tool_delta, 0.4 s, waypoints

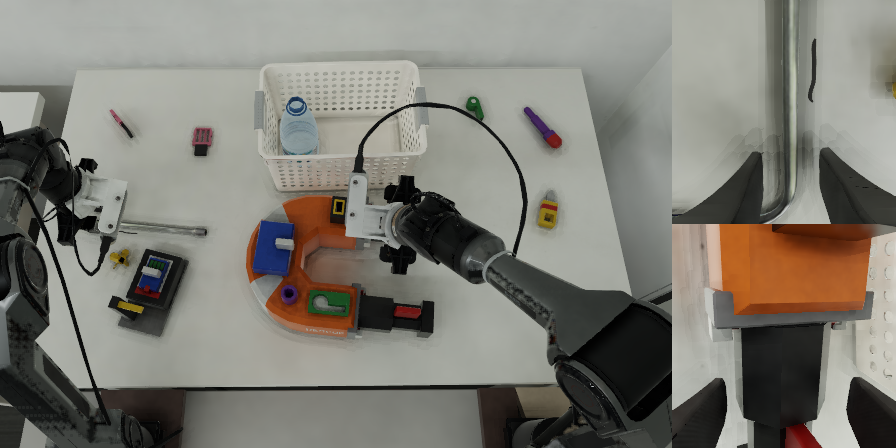R 101 788 328, -8 91 41, 10 -40 91, 65. L -397 833 357, 0 100 0, -10 0 -100, 30. Camera 856, 1 92 39, 100 -1 0

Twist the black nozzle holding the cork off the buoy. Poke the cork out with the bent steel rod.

R497497516501500501499 L499500510500500499499
